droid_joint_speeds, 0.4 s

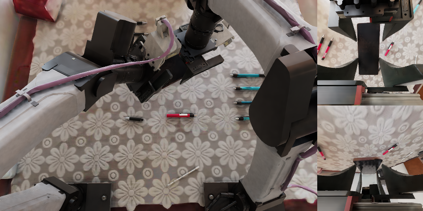R joints 18 121 105 -79 -9 78, 340 -52 103, -15 13 -98, -86 -50 6, 86. L joints -28 86 56 -21 22 24, 304 14 111, 34 -61 -72, -86 -50 1, 70. Camera 85 -1 609, 28 -1 -96, -1 -100 0

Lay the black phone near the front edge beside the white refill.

[0.03, 0.01, -0.11, 0.13, 0.01, 0.03, 0.00, 0.00, 0.00, 0.00, 0.00, 0.00, 0.00, 0.66]
